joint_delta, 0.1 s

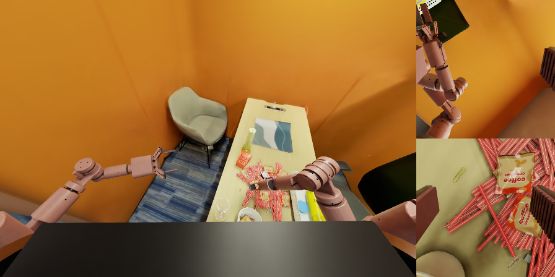R joints -92 87 78 -137 5 109 20, 348 -248 142, 37 9 -93, 20 -98 -1, 68. L joints -80 -85 94 -106 -101 58 -59, 408 141 284, 22 -98 0, 80 18 57, 81. Torso joints 188. Base. Camera 60 0 795, 69 0 -73, -1 -100 0

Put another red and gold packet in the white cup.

R446450516546521357502501 L500500500500500500500501 B500500500
